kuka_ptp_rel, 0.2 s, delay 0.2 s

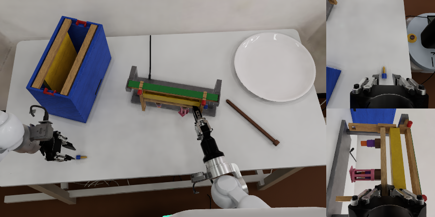R joints -60 62 -14 83 -59 -19 32, 533 -84 137, 95 29 7, -8 2 100, 14. L joints 16 -20 42 -91 -12 8 59, 397 320 67, 1 -35 -94, -100 -2 0, 32. Camera 108 26 1081, 40 -1 -91, -2 -100 0

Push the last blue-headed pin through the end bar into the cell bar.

R: GRIP(0.0)
L: PTP_REL {A1 1.88, A2 -1.11, A3 -0.49, A4 7.19, A5 -6.06, A6 -9.94, A7 1.94}
L: GRIP(32.5)
